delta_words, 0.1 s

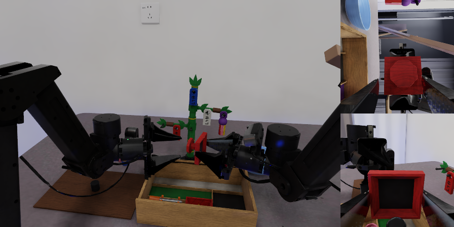R 84 305 515, -90 0 43, 43 0 90, 62. L 17 310 527, 99 3 13, 3 -100 4, 51. Camera 478, 0 38 93, 100 0 0

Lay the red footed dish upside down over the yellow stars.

R left 5 up 2 near 5 ccw 1 close 10 L left 2 up 6 near 7 tipaway 2 cw 2 tipright 1 open 1
